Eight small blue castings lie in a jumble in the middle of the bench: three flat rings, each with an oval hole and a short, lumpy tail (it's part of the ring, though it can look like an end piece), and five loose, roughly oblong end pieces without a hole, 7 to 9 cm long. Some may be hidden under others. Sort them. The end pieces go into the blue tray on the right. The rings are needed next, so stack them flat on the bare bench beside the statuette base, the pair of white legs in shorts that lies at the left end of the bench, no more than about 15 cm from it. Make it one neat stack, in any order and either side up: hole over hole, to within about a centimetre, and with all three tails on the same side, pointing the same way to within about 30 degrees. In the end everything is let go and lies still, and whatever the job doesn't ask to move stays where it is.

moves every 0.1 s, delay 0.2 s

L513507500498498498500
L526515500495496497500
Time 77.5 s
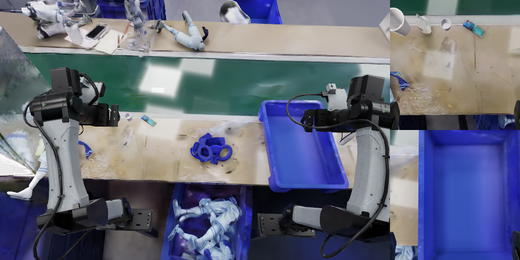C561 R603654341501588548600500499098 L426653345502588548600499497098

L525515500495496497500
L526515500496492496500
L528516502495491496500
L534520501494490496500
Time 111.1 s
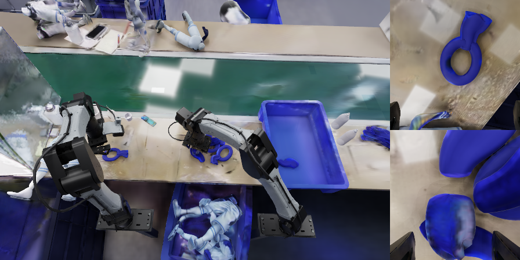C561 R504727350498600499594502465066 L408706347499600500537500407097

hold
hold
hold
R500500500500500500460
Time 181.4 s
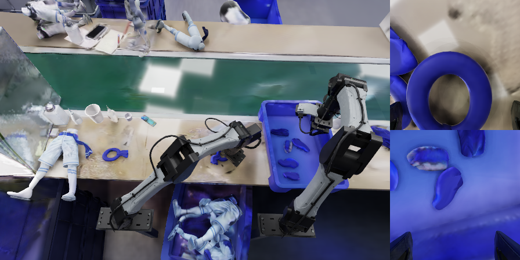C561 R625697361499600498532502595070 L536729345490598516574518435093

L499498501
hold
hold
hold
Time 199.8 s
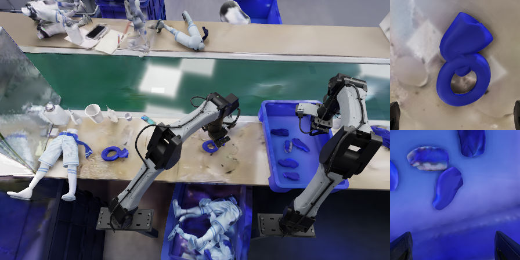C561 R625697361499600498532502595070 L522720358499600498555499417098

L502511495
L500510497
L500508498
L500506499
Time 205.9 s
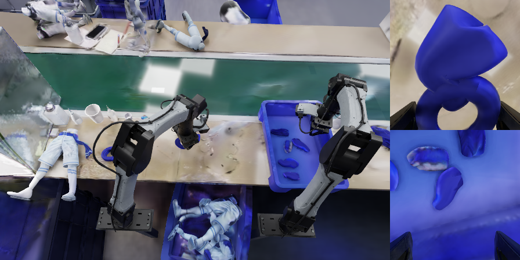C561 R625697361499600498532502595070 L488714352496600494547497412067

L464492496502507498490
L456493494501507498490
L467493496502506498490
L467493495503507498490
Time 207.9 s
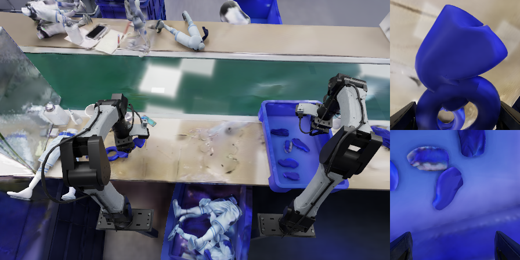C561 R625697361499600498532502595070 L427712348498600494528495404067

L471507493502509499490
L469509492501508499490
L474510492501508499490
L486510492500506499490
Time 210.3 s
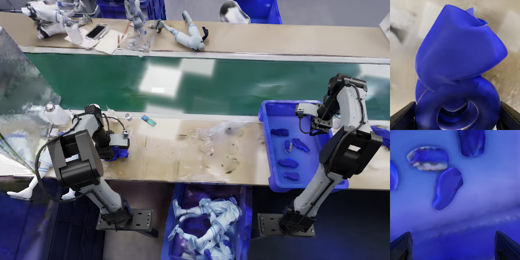C561 R625697361499600498532502595070 L410724345499600497518497402067

hold
hold
hold
L500500499500500501532
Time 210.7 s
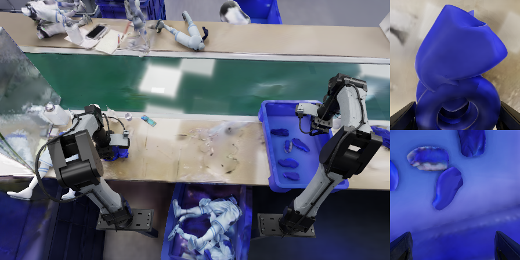C561 R625697361499600498532502595070 L410724345499600497518497402067

L500500499500500501532
L500499500500500501524
hold
hold
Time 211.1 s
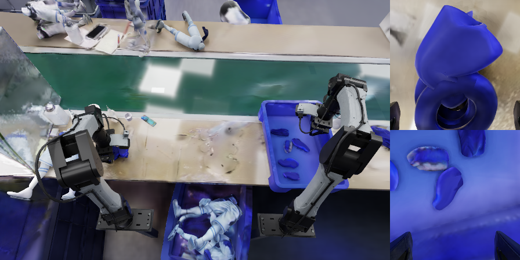C561 R625697361499600498532502595070 L410724344500600497518497402097

hold
L499490503
L498481506
L497468508
L496460511503500501500
L496455510504500501500
L497451510506500502500
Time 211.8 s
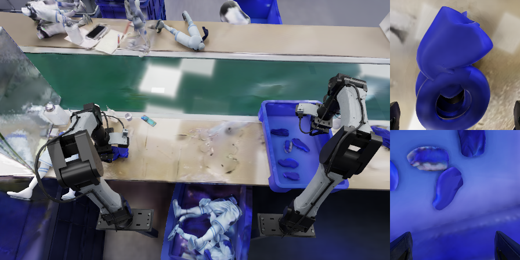C561 R625697361499600498532502595070 L410719344501600493518493402097

L497463510506500502500
L497476508506500502500
L498487505504500501500
L499489503
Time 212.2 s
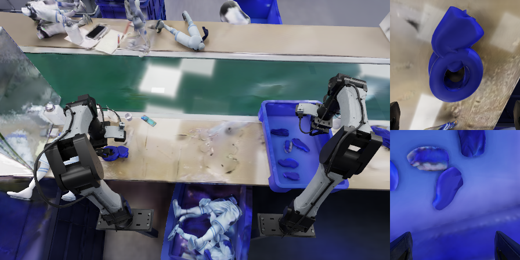C561 R625697361499600498532502595070 L410709346500600496518496402097

L499489503503500501500
L499489503
L499489504503500501500
L499492503
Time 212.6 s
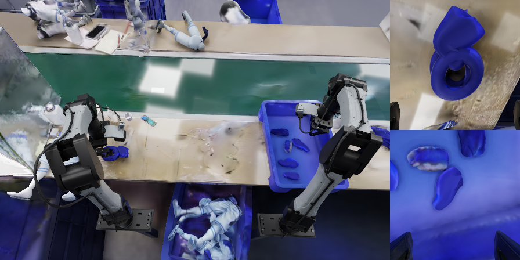C561 R625697361499600498532502595070 L410709346500600496518496402097

L499496502
hold
hold
hold
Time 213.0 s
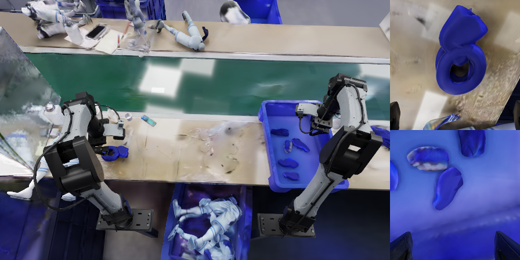C561 R625697361499600498532502595070 L409706347499600498518498402097

hold
hold
hold
hold
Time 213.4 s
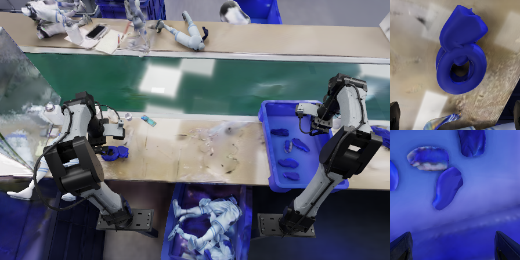C561 R625697361499600498532502595070 L409706347499600498518498402097

hold
hold
hold
hold
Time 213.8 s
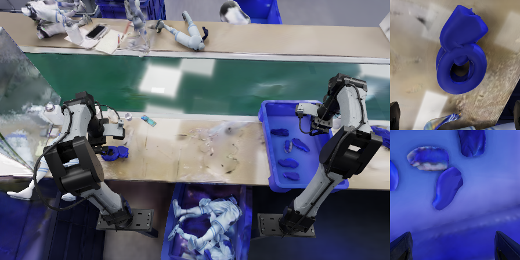C561 R625697361499600498532502595070 L409706347499600498518499402097

hold
hold
hold
hold
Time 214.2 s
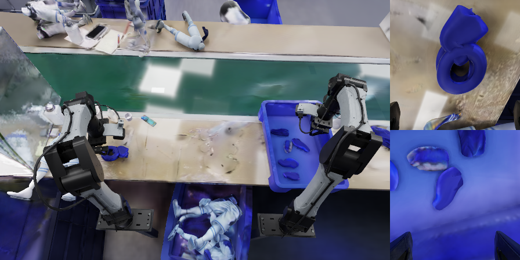C561 R625697361499600498532502595070 L409706347499600498518499402097

done
